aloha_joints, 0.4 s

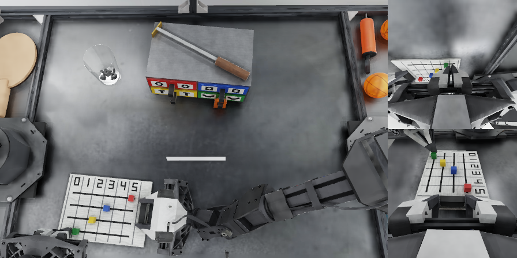R joints 19 37 11 -127 26 141, -126 124 19, 7 86 -50, 100 -8 1, 43. L joints -54 4 40 13 61 35, -169 286 26, 32 -1 -95, 10 100 2, 0. Camera -127 -1 688, 29 1 -96, 0 -100 -1
[-0.935, 0.063, 0.706, 0.231, 1.067, 0.604, 0.00, 0.335, 0.647, 0.200, -2.213, 0.456, 2.467, 0.54]

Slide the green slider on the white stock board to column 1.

[-0.923, 0.061, 0.705, 0.240, 1.060, 0.612, 0.00, 0.335, 0.647, 0.200, -2.213, 0.456, 2.467, 0.00]
